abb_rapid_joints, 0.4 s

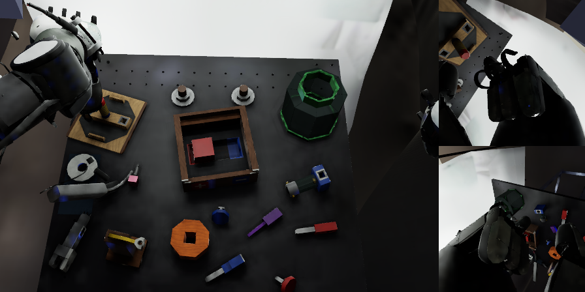R joints 25 -26 39 -21 -54 -62, 382 -293 207, -7 42 -91, -99 -16 0, 42, tips 40 104 67, 42 36 74, 23 74 2, 36 73 -13, 47 71 -29. L joints 8 -77 86 57 52 4, 571 191 115, 2 -21 -98, 94 34 -6, 38, tips 35 -102 77, 32 -37 80, 25 -73 17, 41 -70 5, 56 -67 -8. Camera 165 -14 701, 46 -1 -89, -2 -100 0
T_ROB_R: MoveAbsJ [25.4,-25.8,39.1,-21.4,-53.8,-62.5], vmax, fine, tool0;
T_ROB_R: g_MoveTo 42.3;
T_ROB_R: Set_thumb [39.9,103.5,67.3];
T_ROB_R: Set_index [42.3,36.0,74.2];
T_ROB_R: Set_middle [22.8,74.1,1.9];
T_ROB_R: Set_ring [35.9,73.0,-13.0];
T_ROB_R: Set_little [47.2,70.9,-29.0];
T_ROB_L: MoveAbsJ [8.4,-77.2,86.0,57.1,52.1,3.7], vmax, fine, tool0;
T_ROB_L: g_MoveTo 37.6;
T_ROB_L: Set_thumb [34.8,-102.2,76.9];
T_ROB_L: Set_index [31.8,-37.2,80.4];
T_ROB_L: Set_middle [25.5,-73.2,16.8];
T_ROB_L: Set_ring [40.7,-69.8,4.8];
T_ROB_L: Set_little [56.5,-66.7,-7.5];

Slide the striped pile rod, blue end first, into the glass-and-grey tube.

T_ROB_R: g_MoveTo 39.4;
T_ROB_R: Set_thumb [39.9,103.9,67.3];
T_ROB_R: Set_index [42.3,35.6,74.3];
T_ROB_L: MoveAbsJ [11.7,-81.9,89.9,61.9,52.2,-2.6], vmax, fine, tool0;
T_ROB_L: g_MoveTo 34.4;
T_ROB_L: Set_thumb [34.8,-102.6,77.0];
T_ROB_L: Set_index [31.7,-36.8,80.5];
